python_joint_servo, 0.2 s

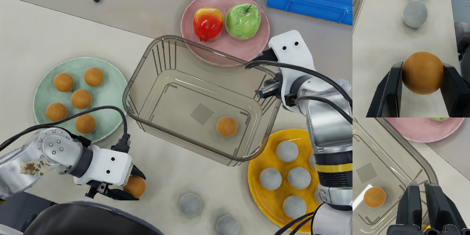R joints -72 -44 36 17 36 72 35, 397 -102 119, 44 40 -80, 67 -74 0, 7. L joints 0 54 -14 -43 -17 36 -60, 159 60 56, 3 -76 -65, -100 -5 1, 33. Camera 68 -43 695, 35 12 -93, 33 -94 0
right.servo_j([-1.252, -0.760, 0.623, 0.293, 0.634, 1.258, 0.605])
right.gripper.move(0.007)
left.servo_j([-0.003, 0.945, -0.238, -0.749, -0.295, 0.628, -1.039])
left.gripper.move(0.033)

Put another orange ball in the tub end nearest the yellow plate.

right.gripper.move(0.000)
left.servo_j([-0.291, 0.958, -0.096, -0.805, -0.523, 0.959, -1.110])
left.gripper.move(0.023)
